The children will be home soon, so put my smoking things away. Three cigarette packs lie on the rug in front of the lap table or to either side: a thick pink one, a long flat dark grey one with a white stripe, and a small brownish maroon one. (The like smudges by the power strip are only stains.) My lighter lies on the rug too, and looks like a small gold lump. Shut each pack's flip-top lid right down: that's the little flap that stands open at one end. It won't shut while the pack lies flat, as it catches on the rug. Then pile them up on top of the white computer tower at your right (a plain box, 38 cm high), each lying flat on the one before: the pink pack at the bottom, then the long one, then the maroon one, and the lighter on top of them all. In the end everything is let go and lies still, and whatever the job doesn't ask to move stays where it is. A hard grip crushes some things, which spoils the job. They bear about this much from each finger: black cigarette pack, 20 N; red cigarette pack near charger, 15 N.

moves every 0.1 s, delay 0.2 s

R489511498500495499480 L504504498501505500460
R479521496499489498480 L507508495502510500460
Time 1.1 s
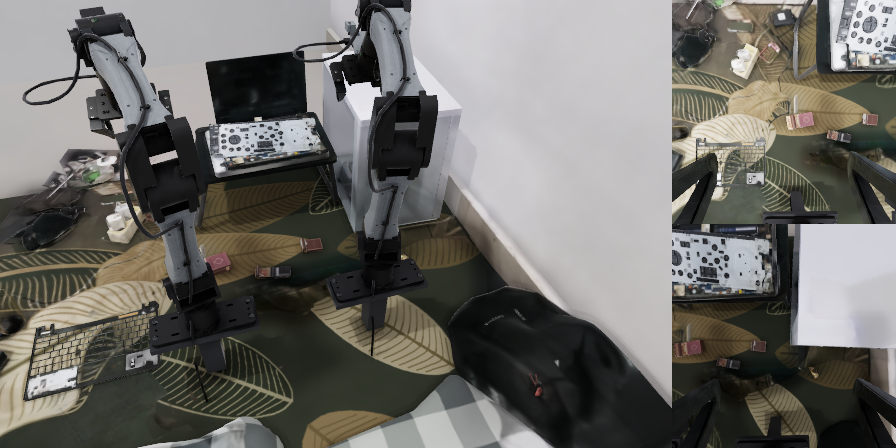C542 R514620490487587547596500528099 L405623454487589543595500530098

R470529494499485498490 L511511493503514500460
R478518496501489498500 L509505495504512500460
R479516498503489498500 L509503497505514501460
R477517497504487498500 L510505498505515501470
R472525494503484498500 L512510495505517500486
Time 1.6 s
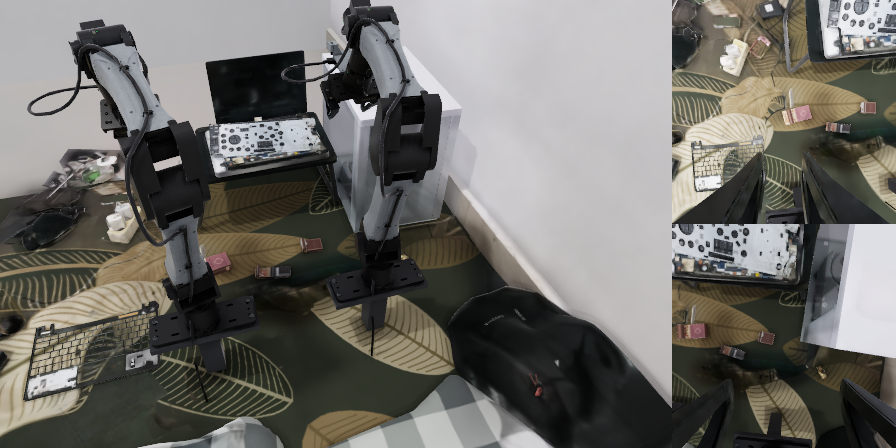C542 R506629488482589541592500540079 L407627452492590544598498521023

R479518496503488498500 L510506497505514500500
R479517498503488498500 L510504498506515501500
R476519499504486498500 L511505498506516501500
R472526495503484498500 L513509496506518500500
R479519496503487499500 L511506497505514500500
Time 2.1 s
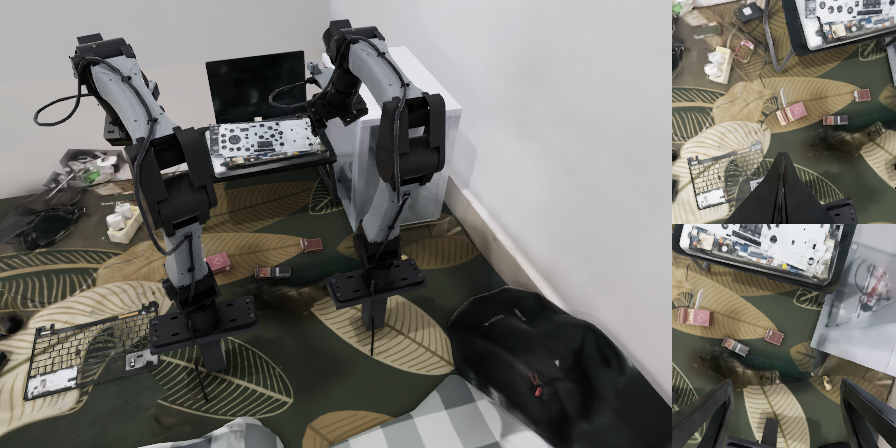C542 R497639485477590537583498555079 L410631450500588547600497505000

R479517498503487499500 L512506498506515500500
R476518499504486499500 L513507498506516500500
R470526496502483499500 L514510495506518500500
R478521497501487499500 L511506497505514500500
R477522499501487499500 L512506498506515500500
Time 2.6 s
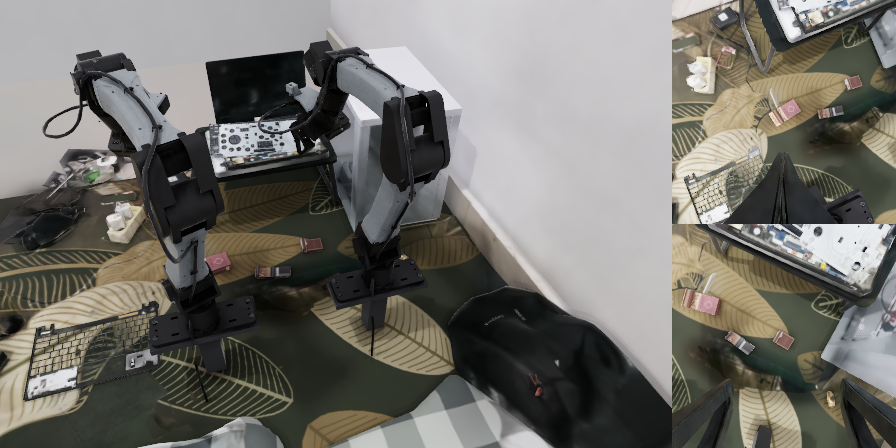C542 R487649482473590533572496570079 L414636448508587549599497489000

R474524498501486499500 L513507497506516500500
R468531495500482499500 L515510495506518499500
R476524496500486499500 L512506497506514500500
R476523498500486500500 L513506497506515499500
R473524497500485500500 L514507497506516499500
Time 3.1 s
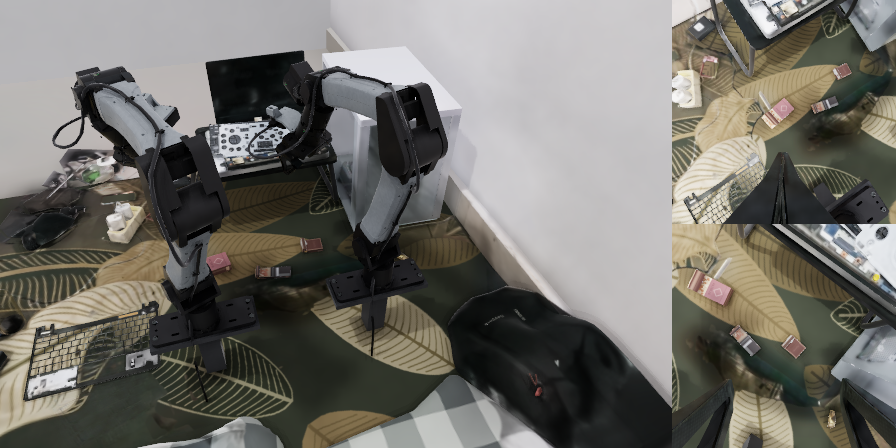C542 R478660480471592527558495581079 L417640446517586549596497472000

R467531495499482500500 L515510495506517499500
R475525494499486500500 L513507496505514499500
R475524495499486500500 L510502498505510499500
R472524495500485501500 L507497500504506499500
R467531493499482500500 L506497499503503498500
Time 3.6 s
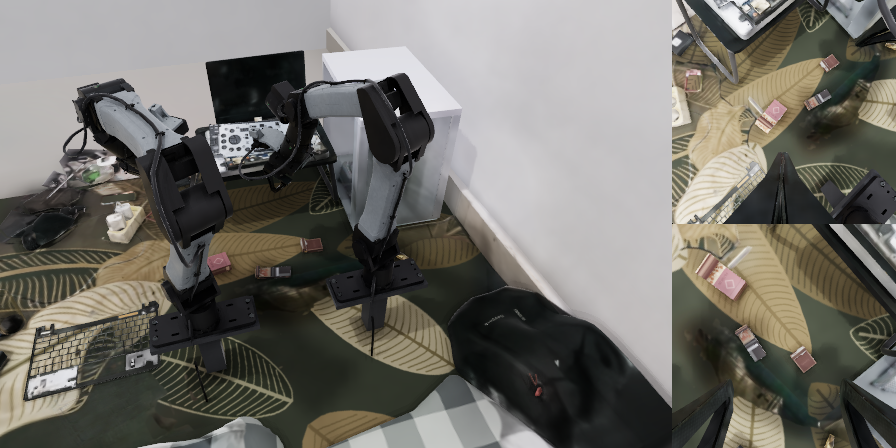C542 R469671478469593521544494590079 L420645445524584548590499457000

R475525493498485500500 L506498499502502498500
R476524493499485500500 L506498499502502497500
R473525493499484500500 L506498499502502497500
R468531491498481499500 L506498499502502497500
R475524492498485500500 L506498499502501497500
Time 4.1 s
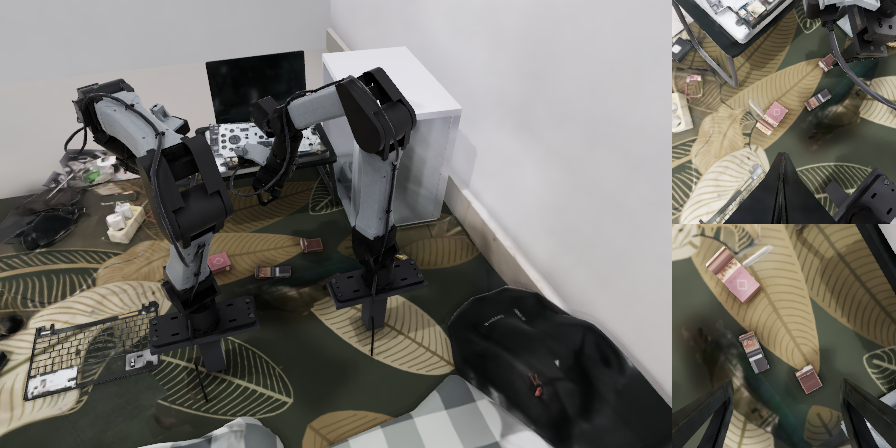C542 R460680477467593515527494596079 L420644445525584549589500455000

R473520494499485501500 L505498499502501497500
R468517497501484502500 L505498499502501497500
R463525495500481501500 L505498499502501497500
R472520494499485501500 L506498499502501498500
R473520494499485501500 L506498499502501498500
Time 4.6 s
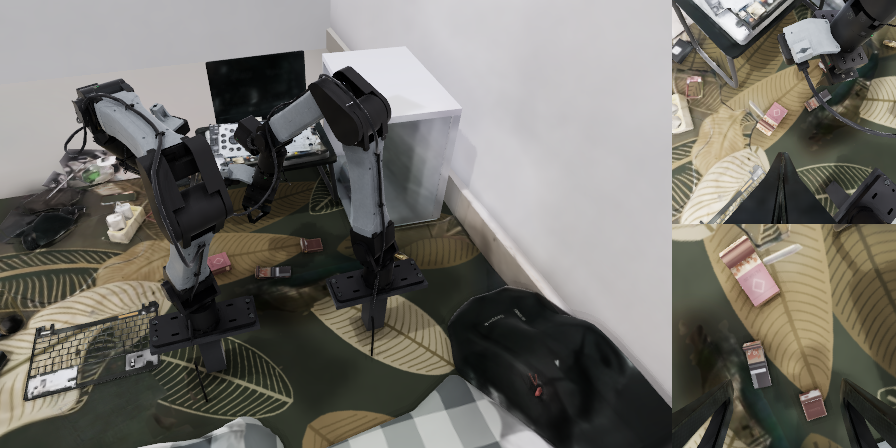C542 R451692474468595507509496600079 L420644445525583549589500455000

R470520495499484501500 L505499498
R464526494499481501500 L505499499
R473521492498485500500 L504499499
R476522491498485500500 L504499499
R474523491498484500500 L504499499
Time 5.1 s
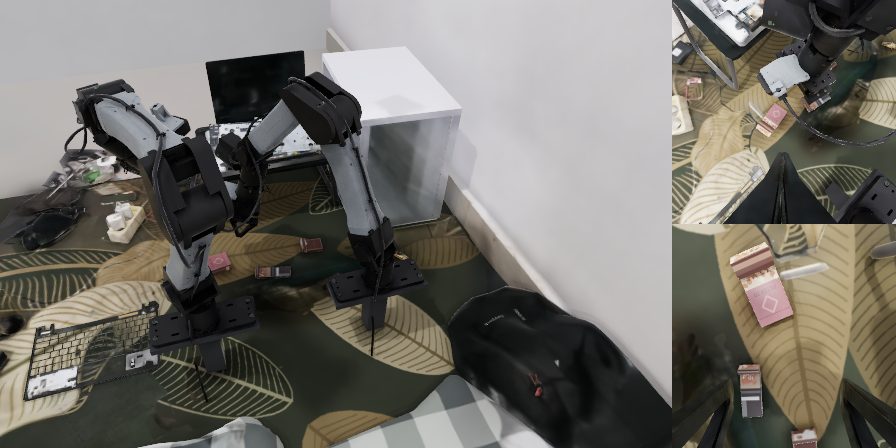C542 R440703472469595501490496599079 L420644445525583550589500454000

R469527491498483499500 L504499499
R476524490497485499500 L504499499
R482521489497486499500 L504499499
R485517490497488499500 L504499499
R485517491497489499500 L503500499
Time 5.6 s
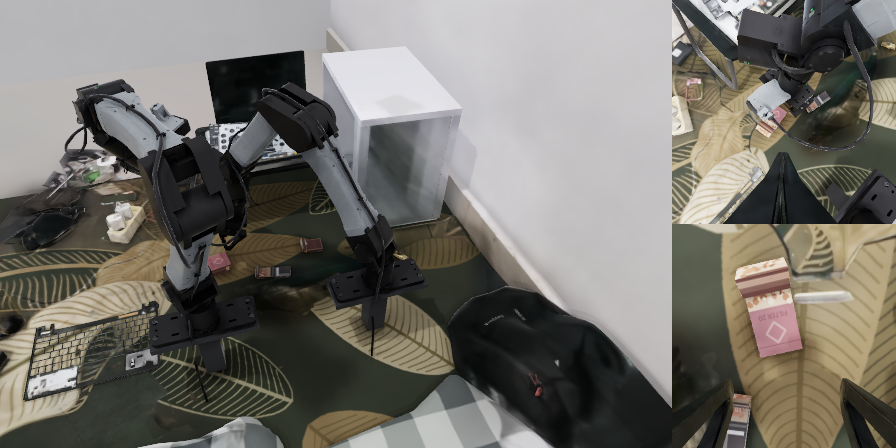C542 R431713470471596496474496596079 L420644445526583550589500454000

R487517489496490499500
R492515489496491498500
R494513489496492498500
R495511490496493498500
R496510489496494498500
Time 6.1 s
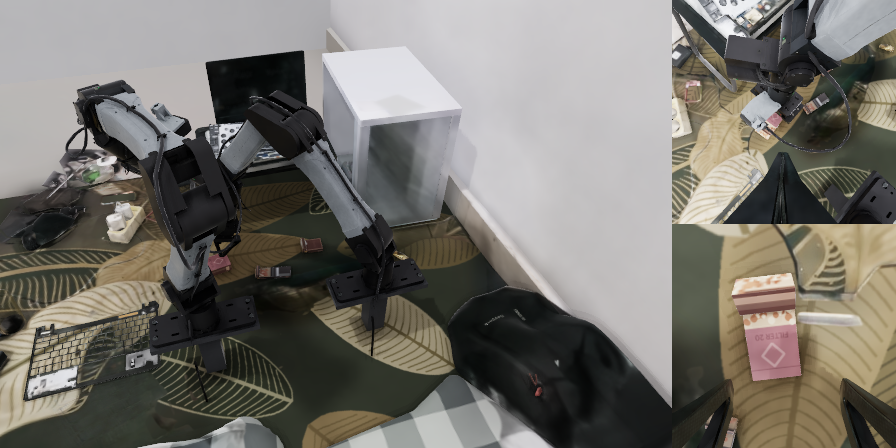C542 R426718470471596493464496593079 L421644445526582551589500454000

R496511489496494498500
R497512489495494497500
R498510489495495497500
R501508489495496497500
R504506489495497497500
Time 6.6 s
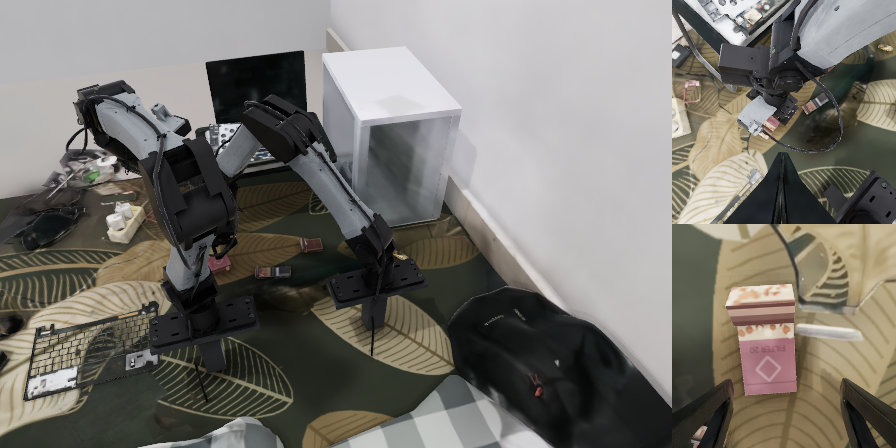C542 R423720470471595492460495591079 L421644445527582551589500454000

R504505489495497497500
R504505489496497497500
R504505489496497497500
R504505489496498498500
R504505490496498498500
R504505490495498497500
R505505490495498497500
R504505490495498497500
R504505490496498498500
R504505490496498498500
R504505490495498497500
R505505490495498497500
R505505490495498497500
R504505490496498498500
R504505490496498498500
R504505490496498497500
R505505490495498497500
R505505490495498497500
R504505490496498498500
R504505490496498497500
R504505490496498497500
R504505490495498497500
R504505490496498498500
R503515488496498498500
R501523487496497497500
R502526486495497497500
R503527486495498497500
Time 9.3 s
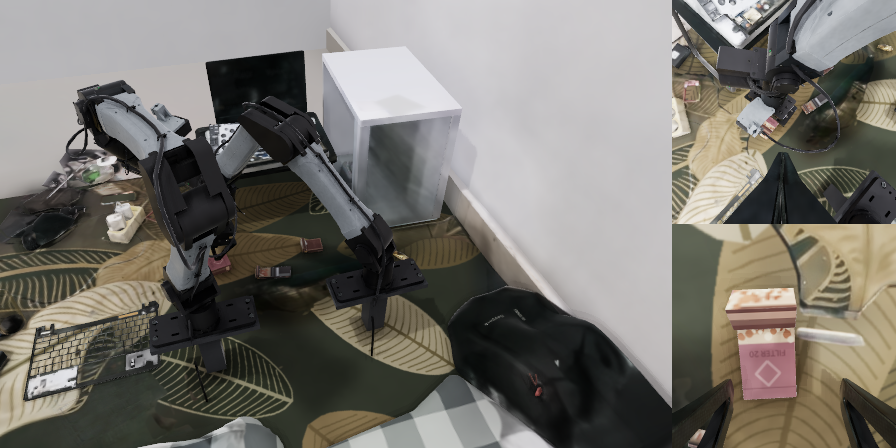C542 R422722469471595492458495591079 L421644445527582551589499454000

R501521489496498498500
R498516491497498500500
R499513491497498499500
R500513491497498499500
R501513491496499499500
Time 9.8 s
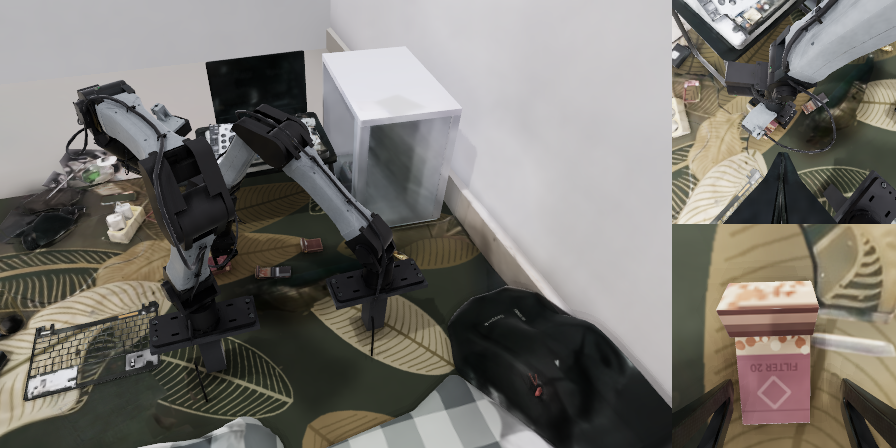C542 R423729468473596490457497590079 L421644445527582551589499454000

R501514492496499499500
R502514491496499498500
R502514491496499498500
R502511491496499498500
R501509492496499499500
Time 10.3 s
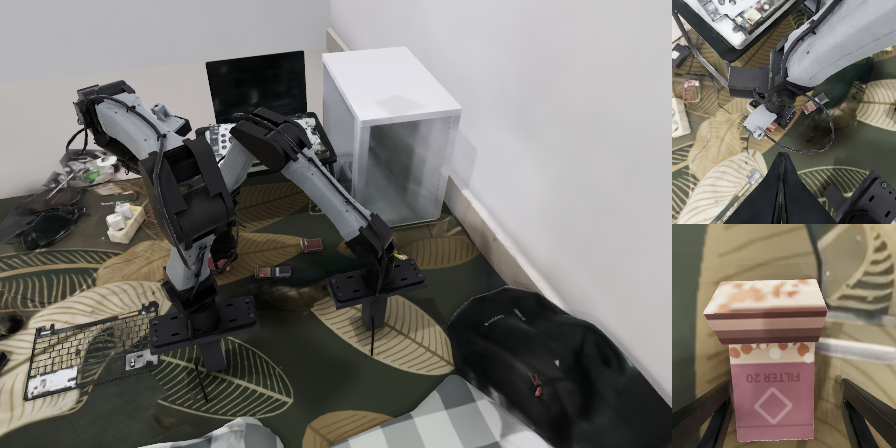C542 R422732467473596490457497590079 L421644445527582551589499454000

R500507492497498499500
R501507492497499499500
R501507492496499498500
R502507491496499498500
R503507491496499498500
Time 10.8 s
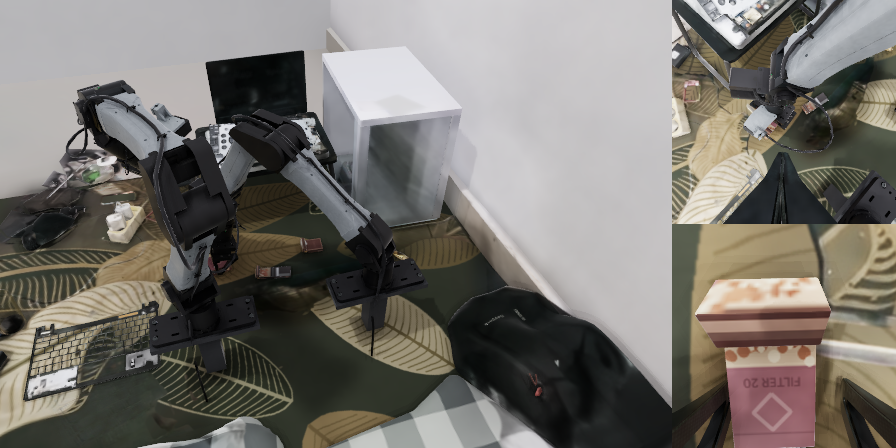C542 R422733467472596491457496590079 L421644445527582551589499454000

R503507491496499498500
R503507491496499498500
R503507491496499498500
R504506491496499498500
R504507491496499498500
R503506491496499498500
R503505492496499498500
R503505492497499498500
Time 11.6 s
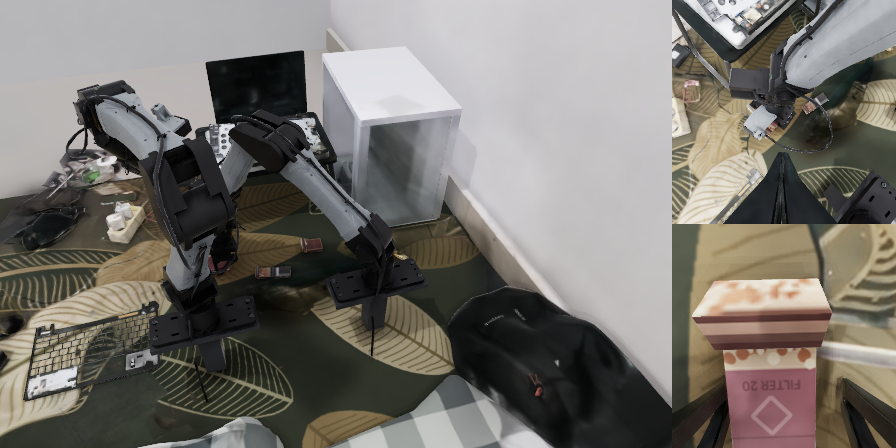C542 R422733467472596490457497590079 L421644445527582551589499454000

R502504493497499498500
R502504493497499498500
R503504493497499498500
R502504493497499498500
R503504493497499498500
R502504493497499498500
R502504494497499498500
R502504494497499498500
R503504494497499498500
R503503493497499498500
R503504493497499498500
R503504493497499498500
R503505493497499498500
R503507493497499498500
R503507493497499498500
R503506493497499498500
R503504493497499498500
R503502493497499498500
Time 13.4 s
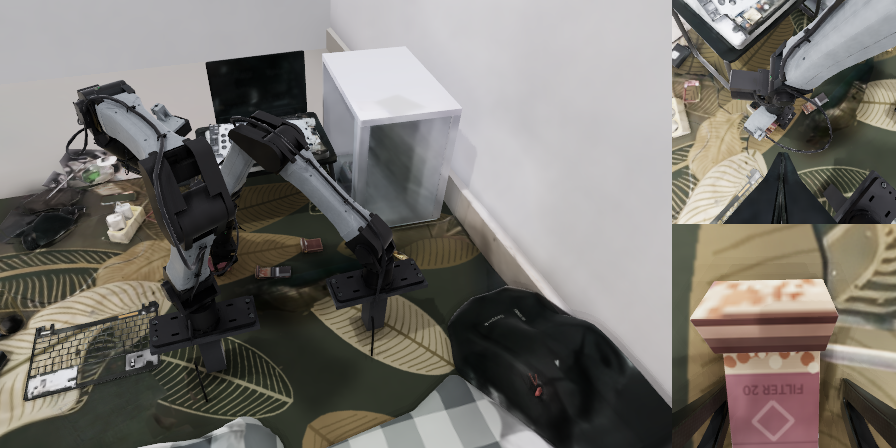C542 R422734467473596490456497590079 L421644445527582551589499454000

R503502493497499498500
R503502494497499498500
R502502494497499499500
R503502494497499499500
R502502494497499499500
R503502494497499498500
R503502494497499498500
R503502494497499498500
R503502494497499498500
R503502494497499498500
R502502494497499499500
R502502494497499498500
R503502494497499498500
R503502494497499498500
R503502494497499498500
R503502494497499498500
R503502494497499498500
R503502494497499498500
R503502494497499498500
R503503494
R503503495
R503503496
R502502497
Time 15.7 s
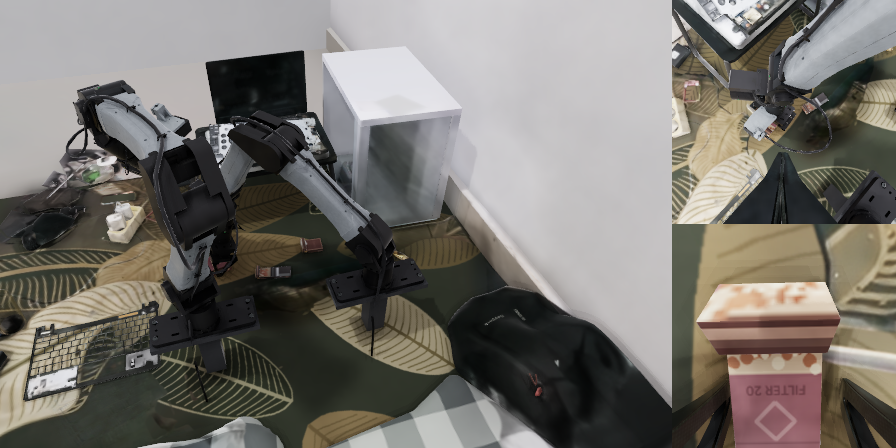C542 R422734466473596488456499590079 L421644445527582551589499454000

R501501498
R501501498
R501501498500500500470
R501501498500500500470
R501501498500500500484
R501501498
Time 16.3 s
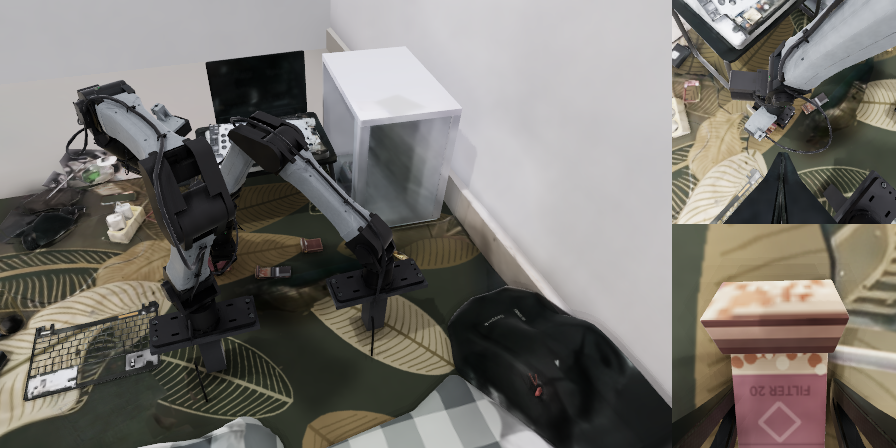C542 R422734466474596488456500590059 L421644445527582551589499454000

R501501498
R501501498
R502501499
R502502499
R503501499
R503501499
R503502499
R503501499
R503501499
R503501499
R502501499
R503501499
R505487499499502500495 L500500500500500500508
R508472500498503500508
R507471500498503500500
R510459503498508502500
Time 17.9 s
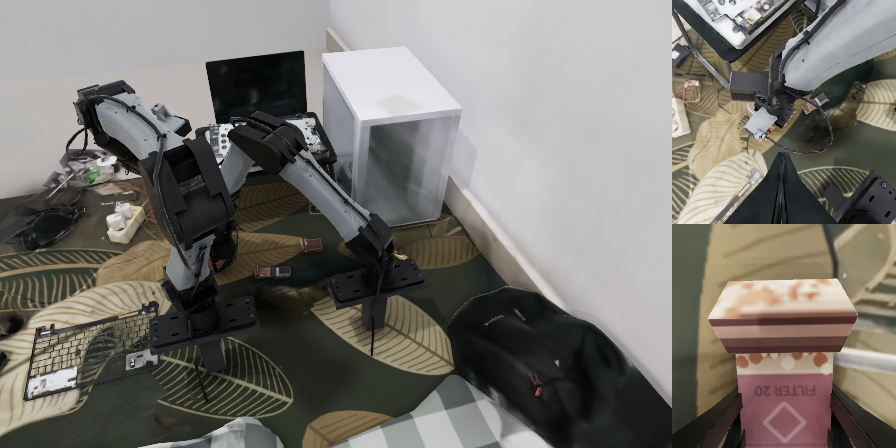C542 R423734465474596487456500590052 L421644445527582551589499454000

R511451506498512505500
R512456507498512505500
R514456510497515506500
R518458510496518507500
R519463507496517506500
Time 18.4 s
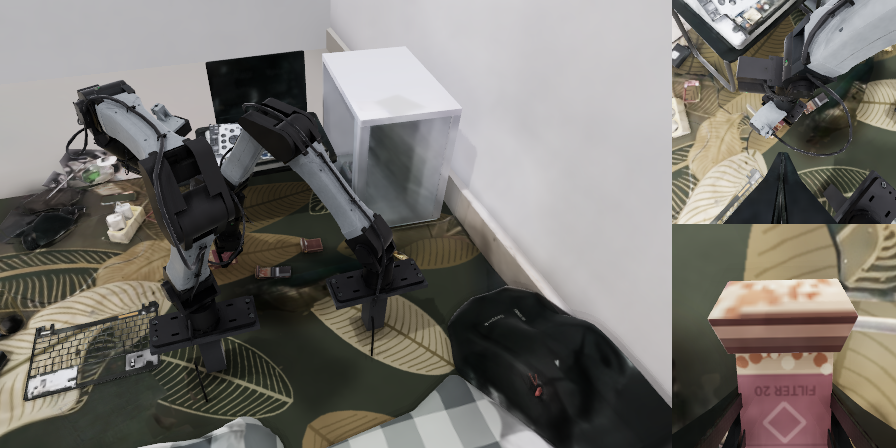C542 R429724464473595486463503593052 L421644445527582551589499454000

R518459509496519507500 L502499501499499498500
R517457510496520508500 L504499502498499497500
R516461509496518507500 L505499502497499497500
R517460509496519508500 L510498504495496494500
R519459508496520508500 L515497507493495491500
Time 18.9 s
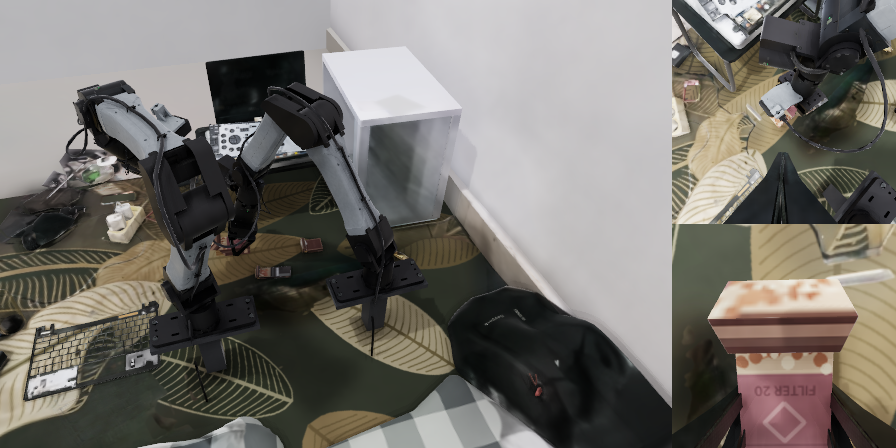C542 R439713464467593486483509598052 L421644445527582550589499454000

R519464506496518507500 L514495507493494492500
R520461507496519507500 L517494510490492490500
R521460507496520507500 L521493513488490488500
R521465504495518505500 L519494513489490489500
R523463504495518506500 L519495514487488488500
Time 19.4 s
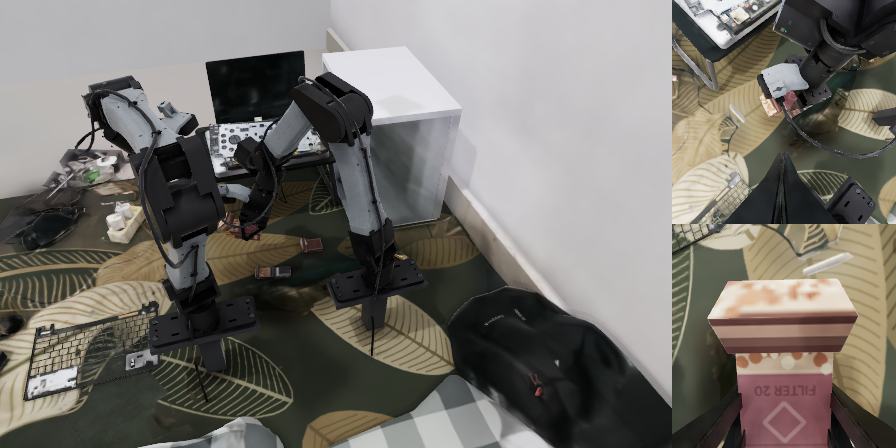C542 R448701466459590490504513599052 L428644447534582545589486458000

R525463504495519506500 L521495515486487487500
R525468502495517505500 L519494515488488488500
R526466502494518505500 L521494515488487487500
R526465502494519505500 L523493517487487486500
R525470500494517504500 L522493516489489488500
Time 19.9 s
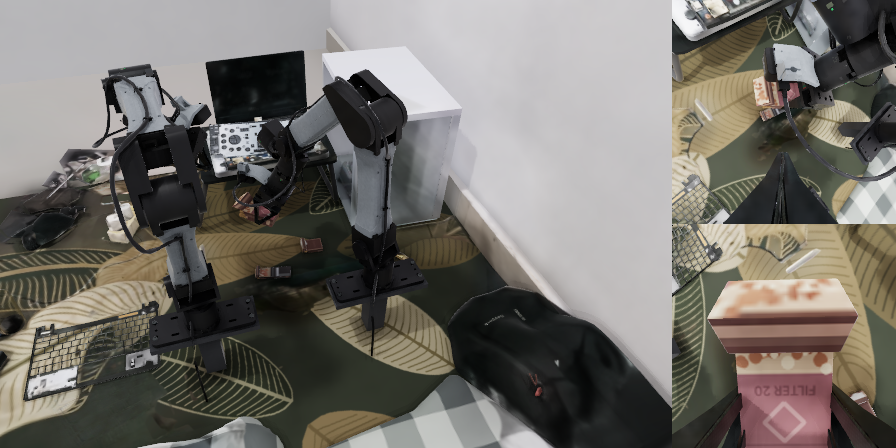C542 R457689468452588495525519595052 L436643452543583536589466470000

R526468500494518505500 L524493518488488486500
R528467500493519505500 L526493518487487484500
R523474499494515504500 L521492517491490487500
R522474499495515504500 L523492520490489487500
R522474498494515504500 L526492522489488486500
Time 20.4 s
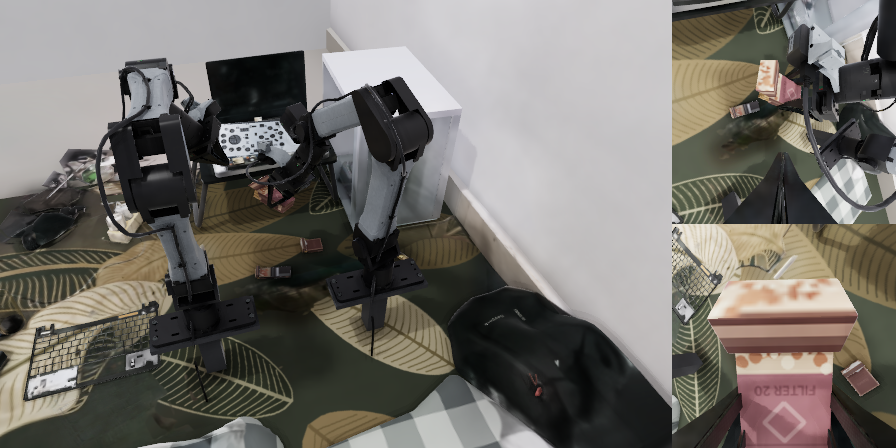C542 R467678470447585501545527585052 L445642457553580529585448488000

R523472499495515504500 L530492526489489485500
R521472500496514504500 L530493527489489485500
R513478500497510503500 L521493522492491489500
R509479501498508503500 L519493521494492491500
R507479503500507503500 L517493519495493492500
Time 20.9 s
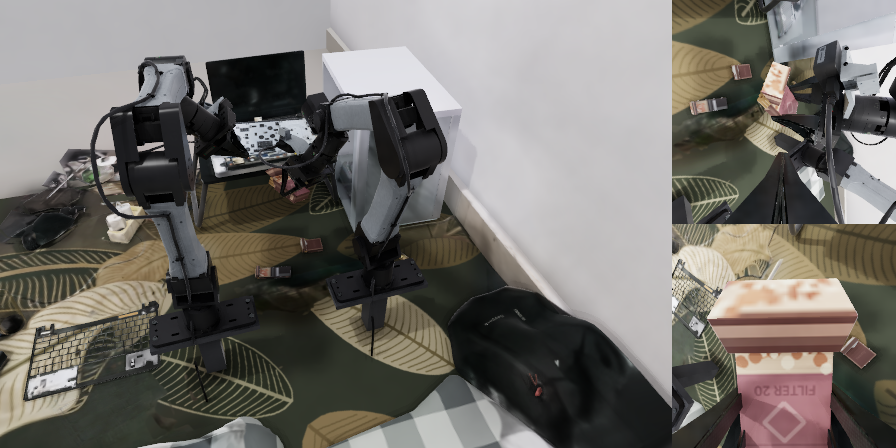C542 R475671469446584505558533574052 L455642464563574524575434506000

R506478505502506504500 L517494518496494493500
R505478506503505504500 L515495517496495494500
R503480506503505504500 L513495516497496495500
R502481506503504503500 L512495515498497495500
R502482505503504503500 L510495512499498496500
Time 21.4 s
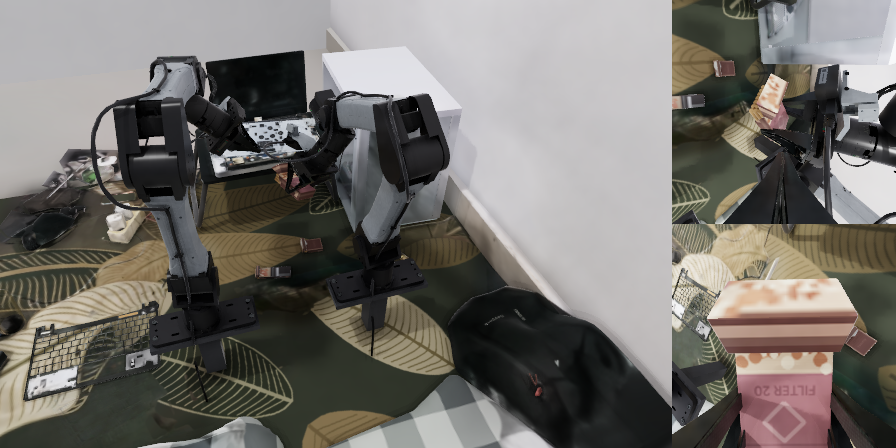C542 R478669468446584505562537569052 L460642468568570523568429516000

R502482506503503503500 L510495511499498497500
R502482506504504503500 L511495512499498497500
R501483507504503503500 L510496511
R501484507504503503500 L508496511
R500485507504502503500 L507496510500499498500
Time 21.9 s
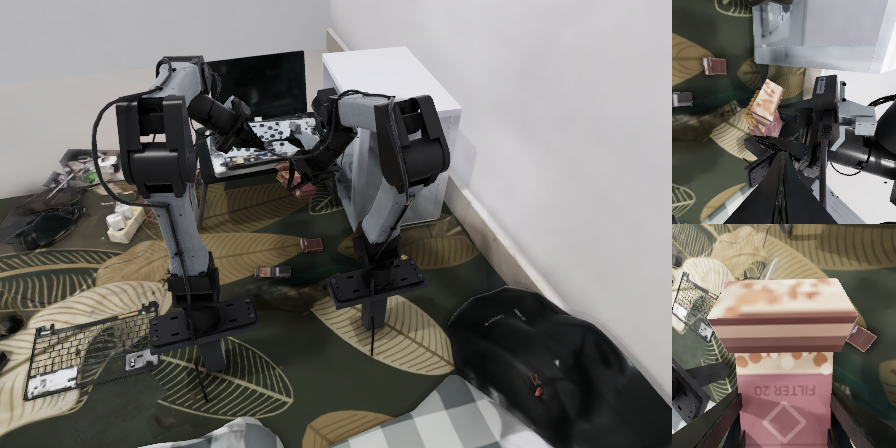C542 R479668468446584505564538567052 L463641471570568523565427521000

R500485507504502503500 L506496509
R499485507505502503500 L505496508
R500485507505502503500 L504496507
R500485507505502503500 L504496507
R500485507505502503500 L503497506
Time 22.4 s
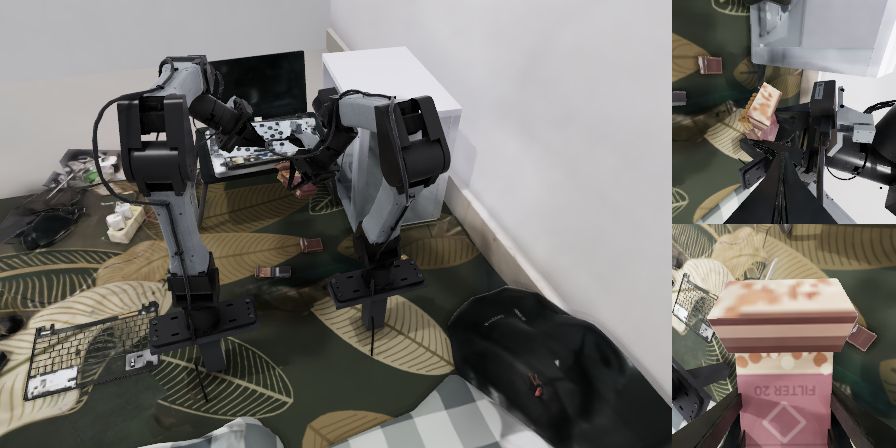C542 R480667468445584505564538566052 L464641472571567523563426522000

R499485507504502503500 L502499503
R499486507504502503500 L501500502
R499486507505502503500
R499486507505501503500
R500486507505501503500
R500486507505501503500
R500486507505502503500
R499486507505501503500
R499486507505501503500
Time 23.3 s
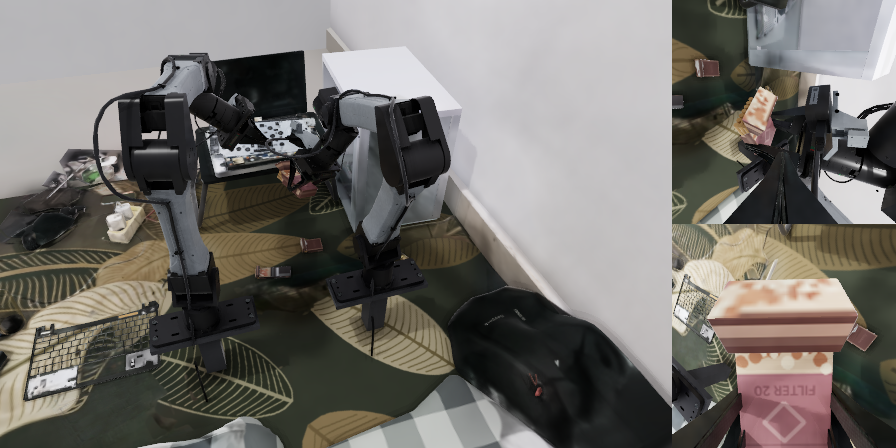C542 R480667468445583505565538566052 L465641473571567523563425521000

R499486507505501503500
R499486507505501503500
R499486507505501502500
R499487506504501502500
R500491504503501502500
R500495502
R501496502
R500497501
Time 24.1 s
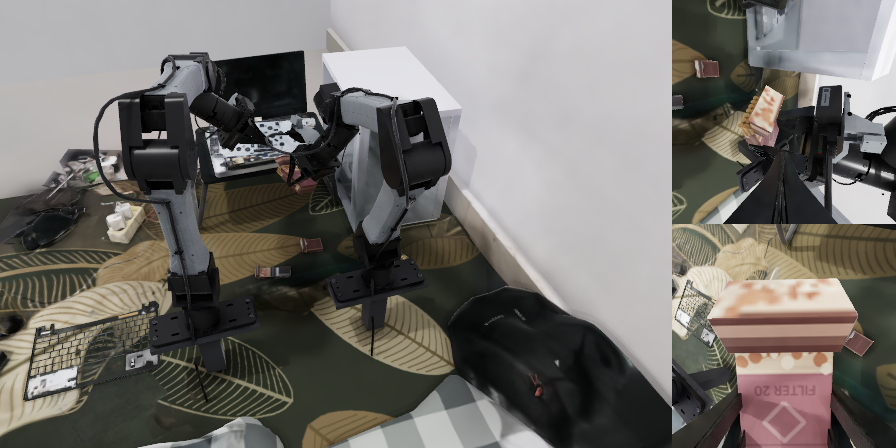C542 R479664470444582508564538567052 L465641474571566523563425521000

R500497501
R500497501
R500497501
R500497501 L510506503500500500490
R500497501 L520512506
R500498501 L527518508
L527524509
L518526510498497502500
L510525511499496502500
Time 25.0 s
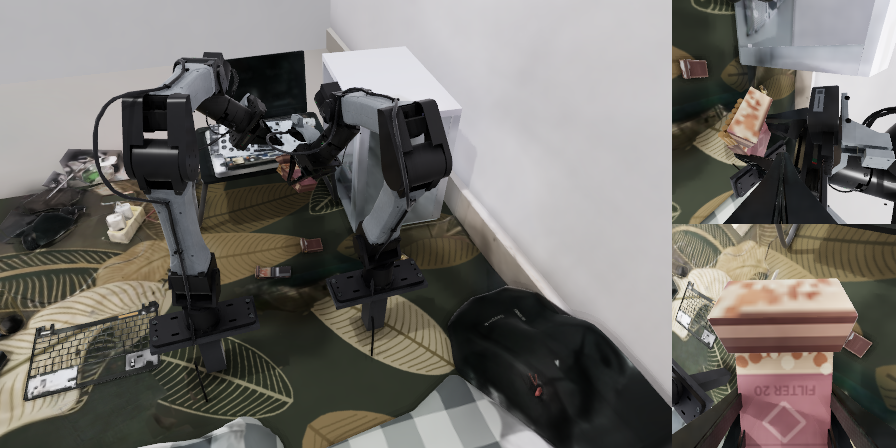C542 R479664470443582509564537567052 L473642475573565522562424519000

L499522511500496502500
L492520510500497502500
L488516511500498502500
L486515511
L483515509
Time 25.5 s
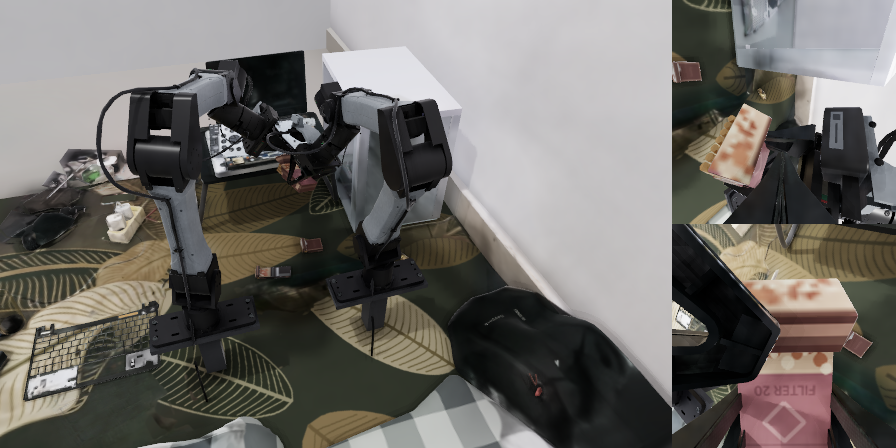C542 R479664470443582509564537567052 L477648478573565522562424520000

L482514508
L484515504
L486517501
L490515499
L493517495
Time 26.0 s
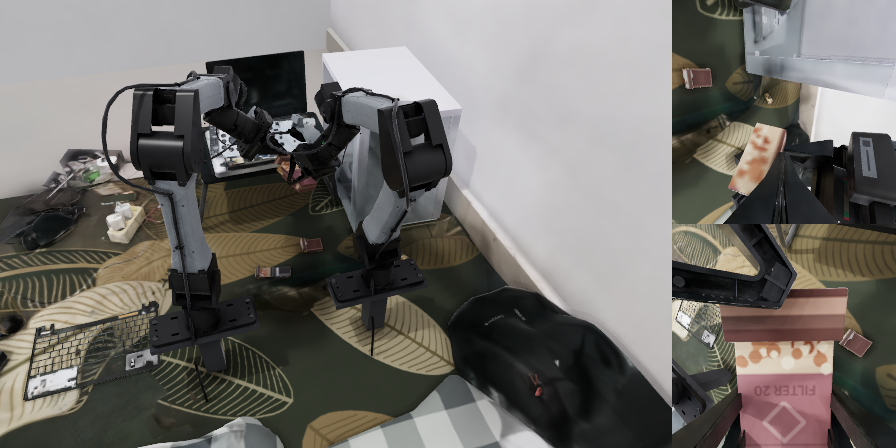C542 R479664470443582509564538567052 L473652481572566523562425521000

L495517493
L495518492
L496515491
L497512490
L499511489
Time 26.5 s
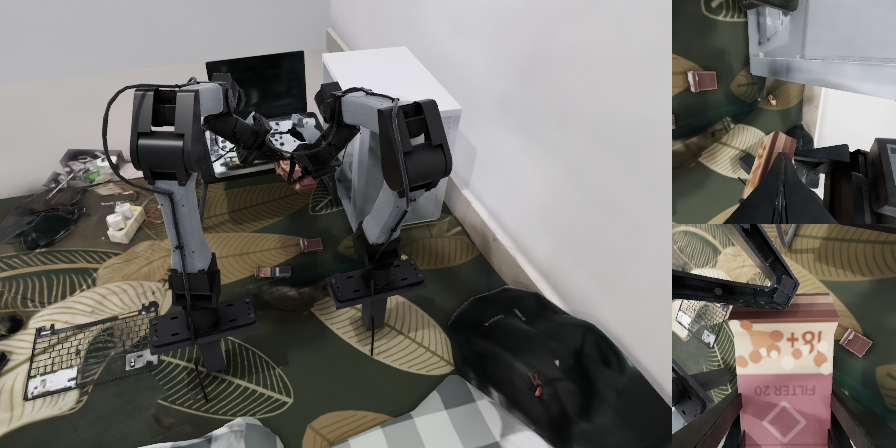C542 R480664469443582509564538567052 L472656480572566523563425521000

L499508490
L498505491
R499499502 L497502492
R500499502 L497502491
R500499502 L497502492
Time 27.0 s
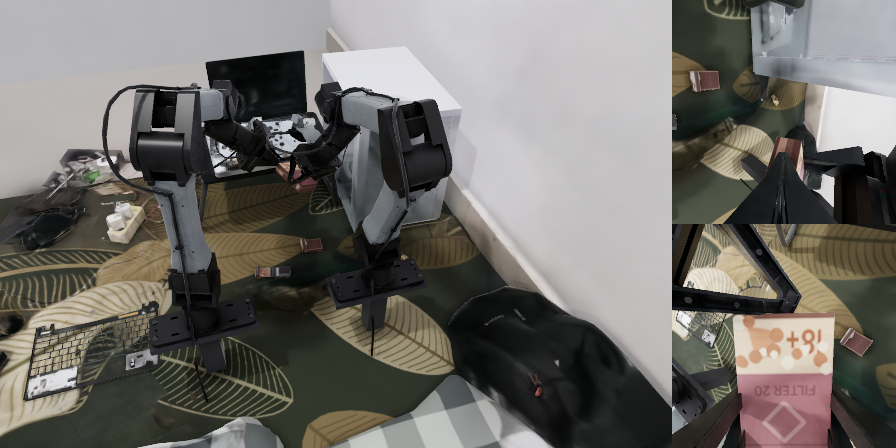C542 R480664469443582508564538566052 L472659480572566523563425520000

R499499502 L497502492
L497502491
L497502491
L497502491
L496502491
L497502491
L497502492
L497503492
L497503492
L497503492
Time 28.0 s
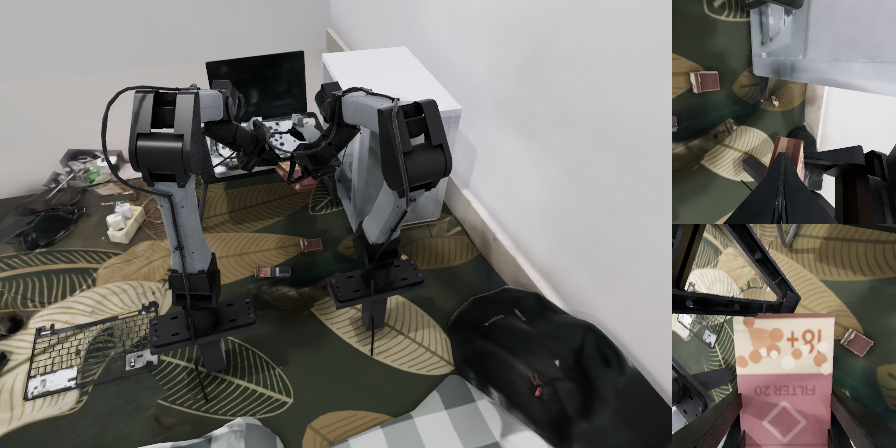C542 R479664469443582508564538567052 L472659480571566524563425519000

L497503492
L497503492
L498503492
L498503492
L497503492
L497503492
L497503492
L498503492
L497503492497499501500
L497503491497499501500
L497503492497499501500
L492499496497499501500
L486496500497499501500
R502498502500501499500 L478489500497500501500
R504497502499502498500 L472484500
R512492505497505496500 L467486490497501500500
R519488506495509494500 L465489480497502500500
R526484509493512491500 L467497468497503500500
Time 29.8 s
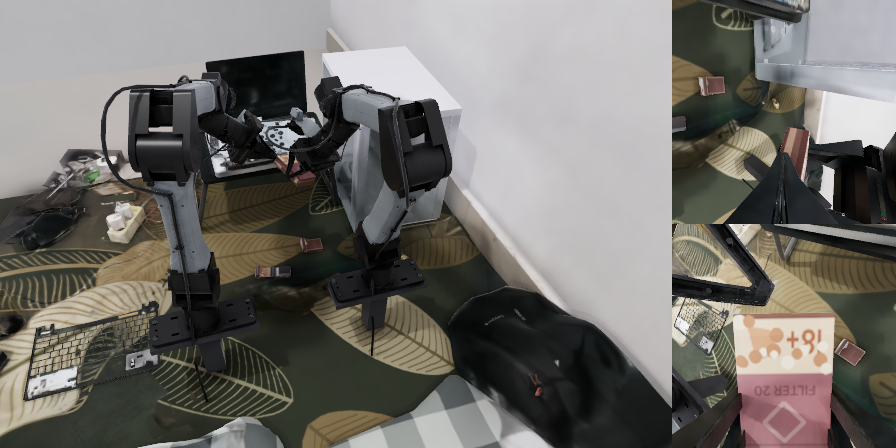C542 R479660473442580514564535568052 L466654481570566526563425520000

R529482507491514490500 L471499463499503499500
R530486503489514489500 L477498462501504499500
R531488501488515489500 L480503458500504499500
R532488500487515489500 L481506457500504499500
R533487501488515489500 L480510455500503499500
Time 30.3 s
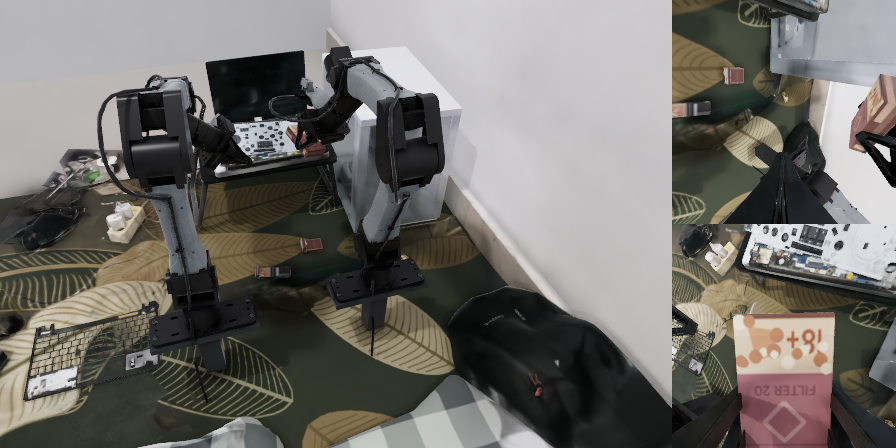C542 R485647484449582527576528559052 L453653472570567525563426523000

R525496495488511491500 L487506466500503499500
R525497494488511491500 L488506466501504499500
R527496496487512490500 L486506465501504499500
R532489503488515490500 L481510457500503499500
R525495497489512492500 L487506466
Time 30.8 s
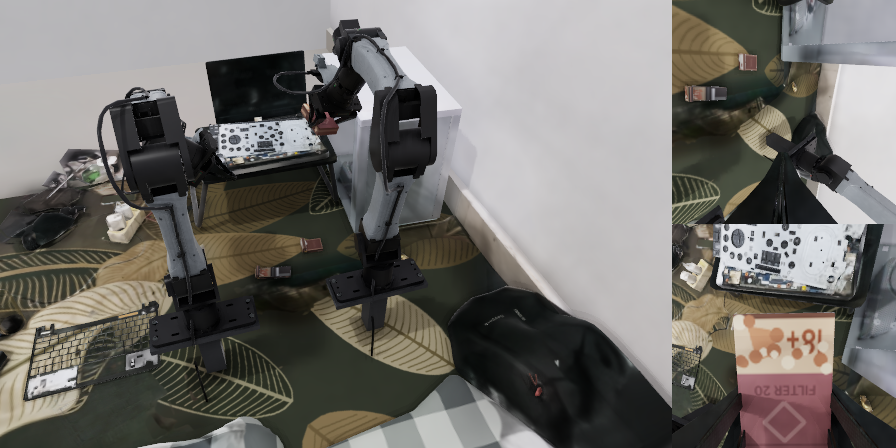C542 R493637491460586534586522546052 L445656460570567525564426521000

R527499496488512492500 L497503477500504499500
R530501497487513491500 L503501486499504500500
R535497505487515490500 L504501489498503499500
R538500509488516490500 L503501489498502499500
R539505508487516490500 L503501490498502499500
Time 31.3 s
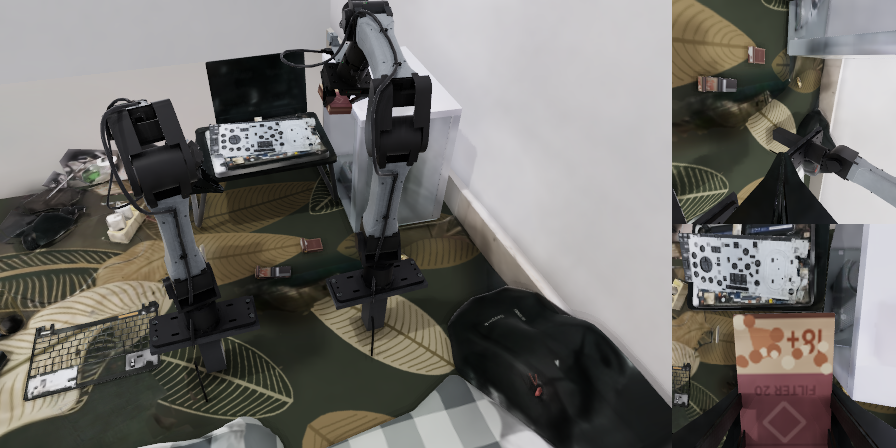C542 R502628500473588539594515532052 L440658453570566526563425520000

R539510506486516491500 L503501490497502499500
R538515508486516491500 L504501490497501499500
R536519507487515492500 L503501490497501499500
R532521504487513493500 L503501491
R527523500488510494500 L503501491497501499500
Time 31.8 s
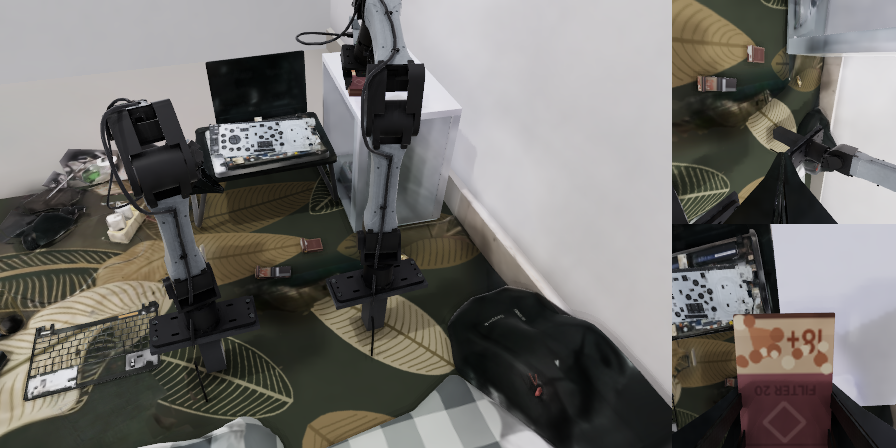C542 R515625512489591541599506513052 L440658453570566526563425519000

R522523498489508495500 L503501491
R517522495490507496500 L502501491
R514521496491506497500 L502501491497501499500
R511521495491505498500 L503501491
R508523493491504499500 L503501491
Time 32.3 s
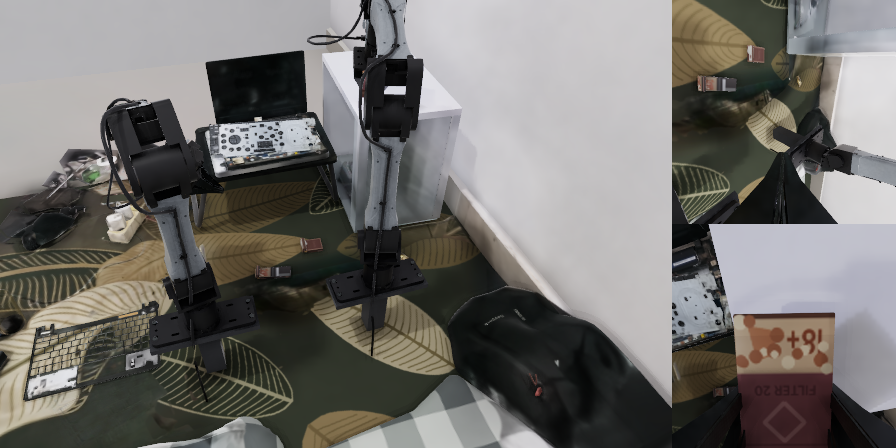C542 R523629517498592538600501502052 L440658453571566526563425519000

R507525491491503499500 L503501491
R506527490491502499500 L502501491
R506525490491502499500 L502501491
R505520489492502499500 L502501491
R504516489493502499500 L503501491497501499500
